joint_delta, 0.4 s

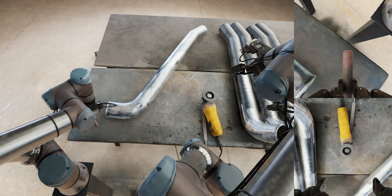R joints 46 -127 111 -95 -70 -40, 373 -403 428, 49 0 -87, 0 100 0, 88. L joints 51 -113 137 -107 -89 -76, 291 296 132, -7 9 -99, -60 79 12, 19. Camera -119 -11 924, 57 1 -82, 5 -100 2

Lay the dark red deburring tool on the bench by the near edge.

L543507534463498492481
